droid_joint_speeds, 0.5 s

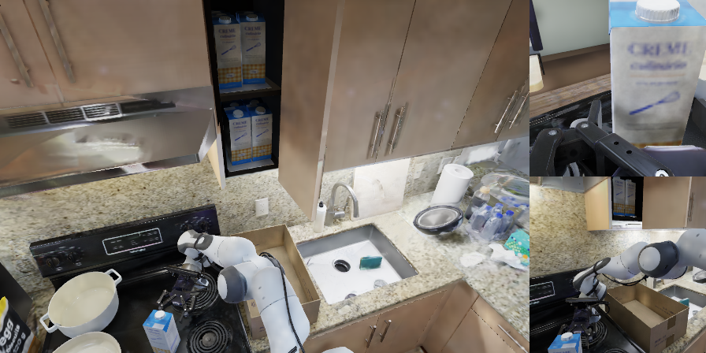R joints 13 75 19 -57 37 71 43, 405 408 117, -92 38 -14, 38 92 -2, 85. Camera -253 157 1198, 81 -15 -57, -18 -98 -1

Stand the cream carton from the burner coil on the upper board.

[0.00, -0.01, 0.04, -0.15, 0.05, 0.03, -0.03, 0.00]
